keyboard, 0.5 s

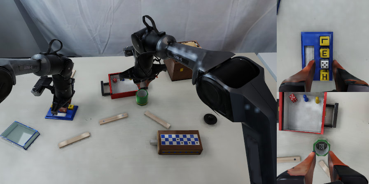R 3 481 491, -4 97 23, 97 -2 25, 19. L -306 565 454, -25 97 4, 14 0 99, 33. Camera 592, -2 73 68, 100 3 0

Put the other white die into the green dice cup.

R> x1 L> x33
